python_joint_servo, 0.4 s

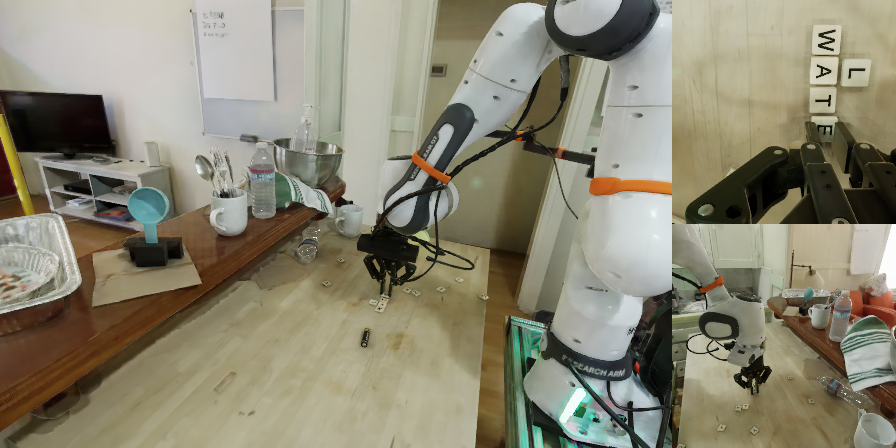R joints -5 5 -15 -154 3 159 67, 388 -141 18, 0 0 -100, 100 0 0, 17. Camera 224 637 525, 34 -86 -39, -92 -39 4
arm.servo_j([-0.089, 0.084, -0.255, -2.684, 0.055, 2.776, 1.164])
arm.gripper.move(0.017)

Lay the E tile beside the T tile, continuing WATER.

arm.servo_j([-0.091, 0.094, -0.254, -2.689, 0.059, 2.794, 1.149])
arm.gripper.move(0.000)
